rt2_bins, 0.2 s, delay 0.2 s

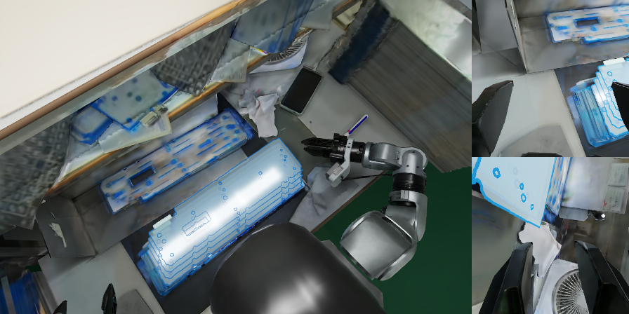R 201 -277 94, 77 50 -39, 34 19 92, 32. L 217 286 180, 75 -30 -59, -33 -94 6, 82. Camera 118 19 718, 26 -20 -94, -62 -79 0

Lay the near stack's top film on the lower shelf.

0 128 128 127 117 119 144 159 128 128 128 128 128 128 0
